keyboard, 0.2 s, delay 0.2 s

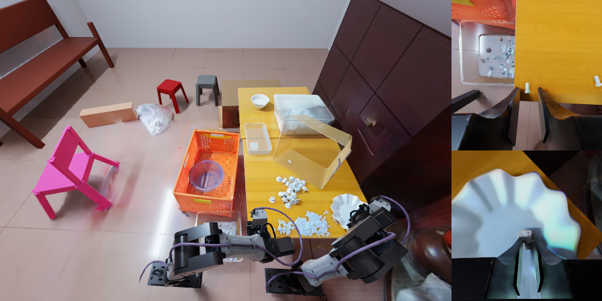R 595 842 278, 57 57 59, 73 -2 -69, 15. L 115 852 216, -4 70 71, 100 0 5, 25. Camera 1371, -1 78 63, 100 1 0

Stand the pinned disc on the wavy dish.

R> z15 L> f1 s1 x25
